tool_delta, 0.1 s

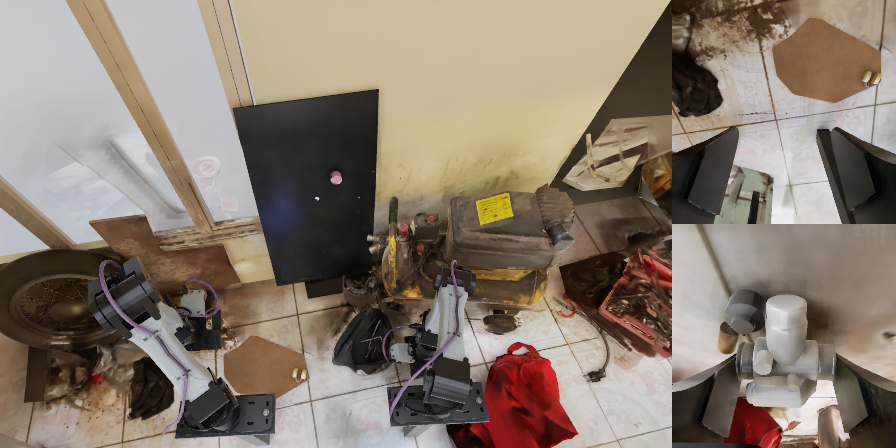R 283 1409 364, 0 100 -3, -9 3 100, 81. L -397 1120 345, 0 91 41, 100 -1 4, 87. Camera 1443, -2 84 54, 100 2 0

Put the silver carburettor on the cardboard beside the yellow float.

R494518474497499500458 L500500500500500500500
